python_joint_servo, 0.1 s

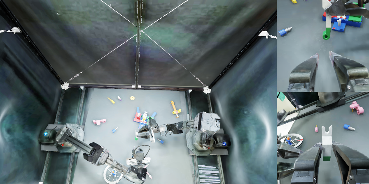R joints -15 12 52 -27 -56 33, 21 -17 124, -16 97 -20, 93 8 -36, 16. L joints -26 57 -41 51 111 -121, -60 -9 78, 88 15 -45, 14 -99 -6, 20. Camera -202 5 1269, 43 -2 -90, 2 -100 3
right.servo_j([-0.253, 0.216, 0.915, -0.477, -0.984, 0.577])
right.gripper.move(0.016)
left.servo_j([-0.447, 1.000, -0.714, 0.887, 1.938, -2.106])
left.gripper.move(0.020)

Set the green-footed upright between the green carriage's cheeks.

right.servo_j([-0.327, 0.052, 1.000, -0.478, -0.865, 0.528])
right.gripper.move(0.000)
